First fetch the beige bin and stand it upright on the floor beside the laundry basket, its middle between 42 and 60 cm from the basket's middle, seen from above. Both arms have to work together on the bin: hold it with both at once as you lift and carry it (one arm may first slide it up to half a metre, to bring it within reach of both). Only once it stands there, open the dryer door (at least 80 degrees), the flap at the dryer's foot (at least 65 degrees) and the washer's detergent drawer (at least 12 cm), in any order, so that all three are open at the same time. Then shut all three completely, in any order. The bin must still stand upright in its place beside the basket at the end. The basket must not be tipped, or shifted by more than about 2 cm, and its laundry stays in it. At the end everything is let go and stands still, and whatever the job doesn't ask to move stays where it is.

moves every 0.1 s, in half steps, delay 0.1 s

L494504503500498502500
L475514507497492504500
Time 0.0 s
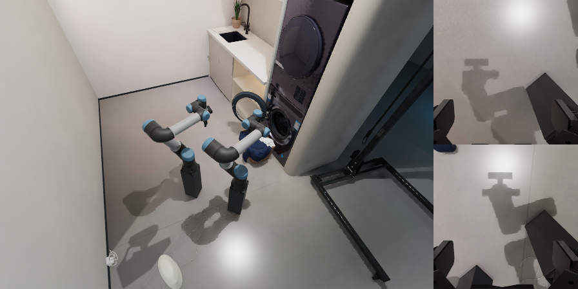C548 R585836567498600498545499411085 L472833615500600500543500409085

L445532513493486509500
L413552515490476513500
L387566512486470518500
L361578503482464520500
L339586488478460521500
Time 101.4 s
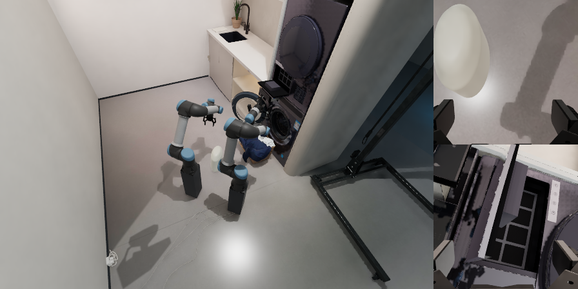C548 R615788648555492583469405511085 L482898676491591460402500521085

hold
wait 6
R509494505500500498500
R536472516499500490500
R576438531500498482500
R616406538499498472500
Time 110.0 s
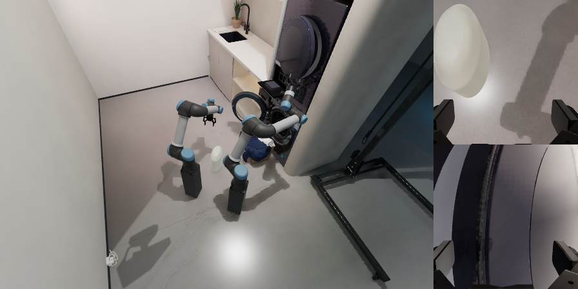C548 R671724643533457584409462516085 L482898676491591460402500521085

R525514503504482485500
R529514503504480483500
R527516503504484483500
R512502513503488488500
R497486525503490490500
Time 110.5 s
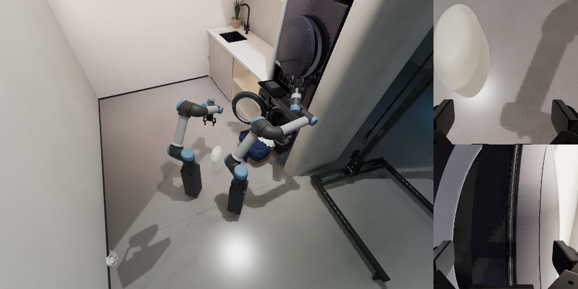C548 R675725643514450586403474501085 L482898676491591460402500521085

R487484526501492492500
R482490518500500498500
R479494513500506502500
R485494508
R480498504500506500500
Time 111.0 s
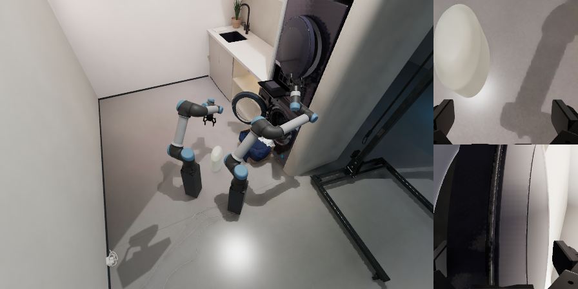C548 R671722647511449585402478499085 L482898676491591460402500521085

R476502499498506500500
R467502496500508500500
R467500496500508500500
R467498496500510498500
R465498496500510498500
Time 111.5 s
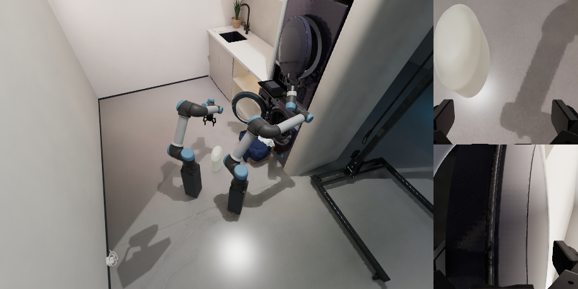C548 R666722647515449585403478504085 L482898676491591460402500521085

R465500494500510498500
R469500496500508500500
R469500498500508498500
R468500500502506498500
R466500500501506496500
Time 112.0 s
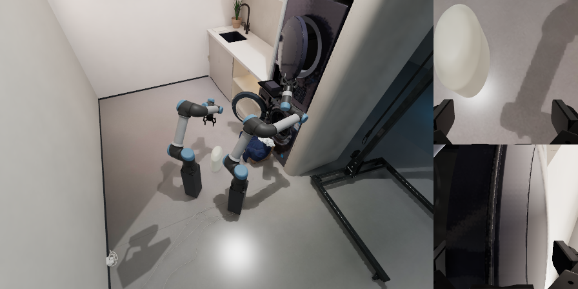C548 R659722645521449584403478511085 L482898676491591460402500521085

R466500498500506496500
R466500498500506496500
R466500498500506496500
R466498500501506496500
R470500500500506496500
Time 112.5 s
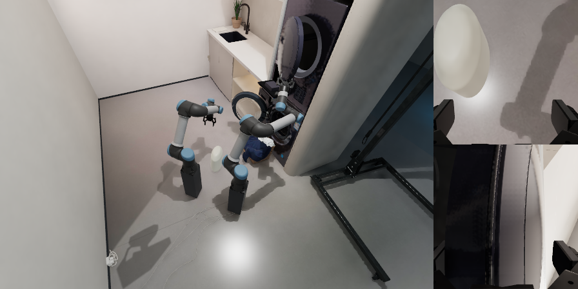C548 R651722645524448582403481516085 L482898676491591460402500521085

R468500502500504496500
R468500502500504496500
R466500502500506496500
R466500502500506496500
R466500502500506496500
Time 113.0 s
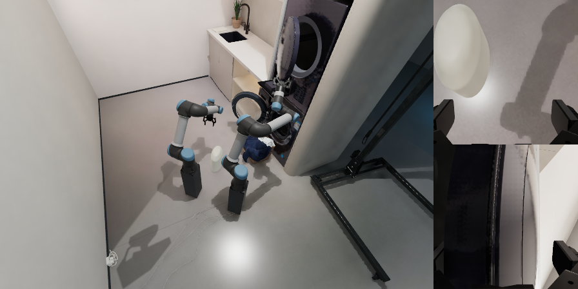C548 R644722645526448581403484521085 L482898676491591460402500521085

R466500504500506496500
R466500504500506496500
R468500504500506496500
R468500504500506496500
R468502504500506496500
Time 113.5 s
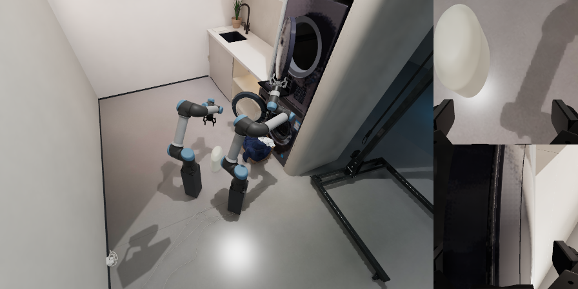C548 R637721646528447580404487525085 L482898676491591460402500521085

R466502506500506496500
R466502506500506496500
R467500508500506496500
R467500508500506496500
R467500508500506496500
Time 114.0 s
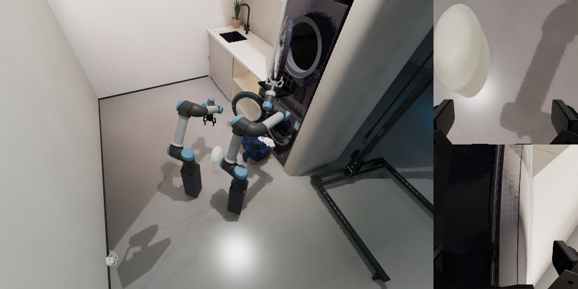C548 R630721647530446579405490530085 L482898676491591460402500521085

R470502506
R471502508500504498500
R469502508500506496500
R467500510500506496500
R467500510498506496500
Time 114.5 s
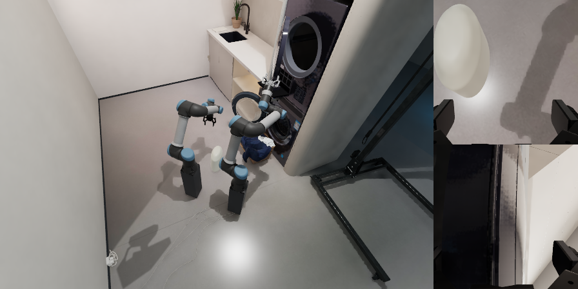C548 R623721649532446578406493534085 L482898676491591460402500521085

R467500512498506496500
R467502510498506496500
R469502510500506496500
R473502509
R471502512500506496500
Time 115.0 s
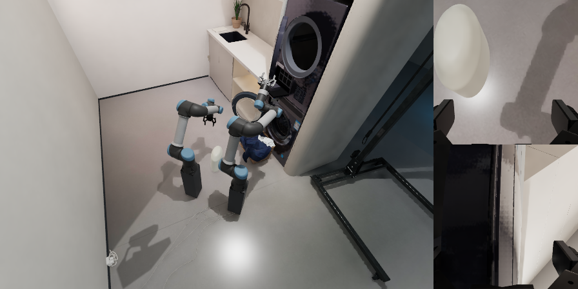C548 R616721651534446577408496538085 L482898676491591460402500521085

R472504516498506496500
R470504518498506496500
R472504518498506496500
R472506518498506496500
R472506520498506496500
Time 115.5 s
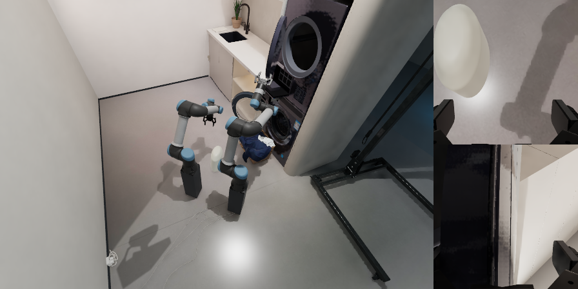C548 R609721653536445575409499542085 L482898676491591460402500521085

R472506522498504496500
R476506519498504498500
R478508519496504497500
R476508521496506497500
R475508525496506497500
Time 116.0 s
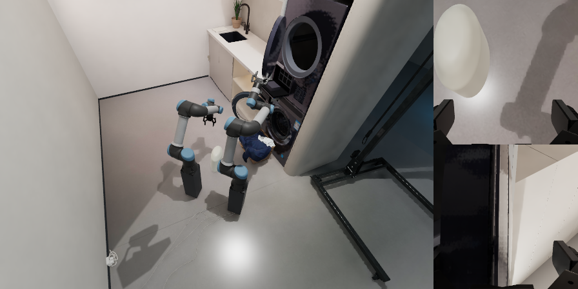C548 R603721656537445575411502546085 L482898676491591460402500521085

R473508526498506496500
R475508525498504496500
R473508524498504496500
R475508523496504497500
R477508523496504497500
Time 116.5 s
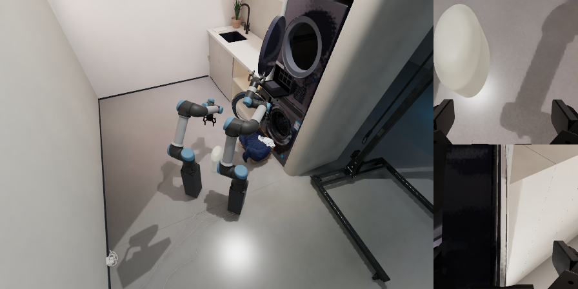C548 R596721660539445574413506549085 L482898676491591460402500521085

R479508525496504497500
R477508525496506497500
R475508527496506497500
R475508527496506497500
R475508529498504496500
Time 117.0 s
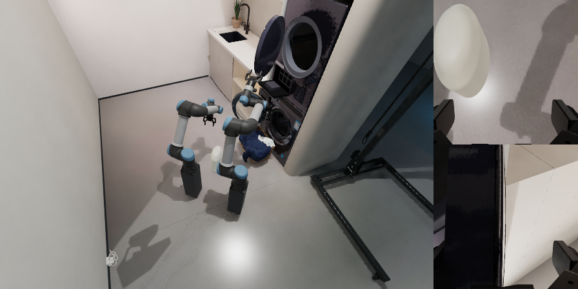C548 R591721664540446574416509553085 L482898676491591460402500521085

R475508527496504497500
R475508529496504497500
R479508525496504497500
R479508527496504497500
R479510527496506497500
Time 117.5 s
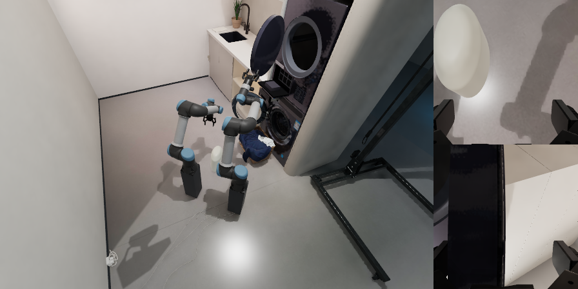C548 R585720668541446574418513555085 L482898676491591460402500521085

R478510531496506497500
R478510531496506497500
R478508531496504499500
R478508531496504499500
R476510531496504497500
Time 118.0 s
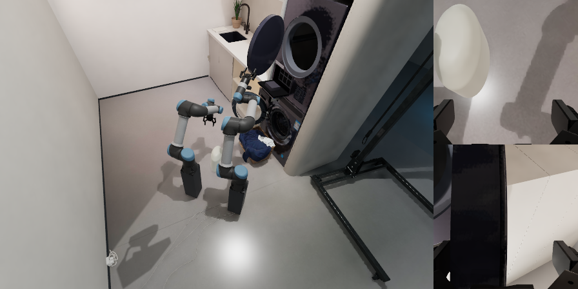C548 R580720673543447573420516558085 L482898676491591460402500521085

R479510529496504497500
R480510531496504497500
R482510532496506499500
R480510535494506497500
R480510533494506497500
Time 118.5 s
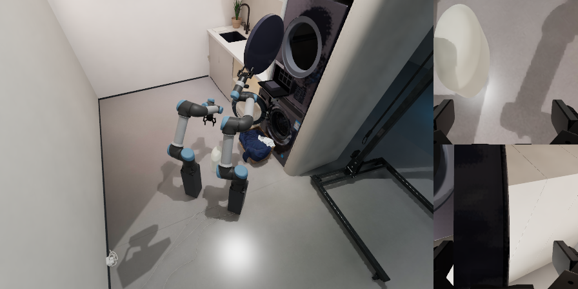C548 R575720679544448573423520561085 L482898676491591460402500521085

R480510533494504497500
R478510533496504497500
R480510535496504497500
R482510532496504497500
R484512530496504499500
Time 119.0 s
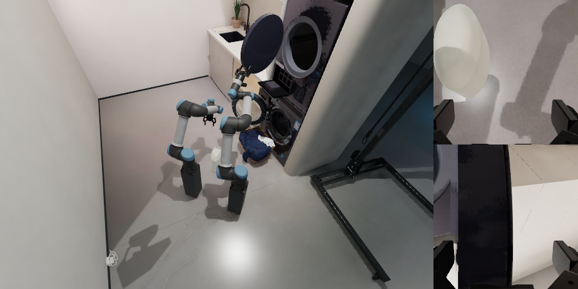C548 R571720684546449573426524563085 L482898676491591460402500521085

R485512528496504499500
R487512528496504499500
R489510526496504499500
R489510524
R491510521496502499500
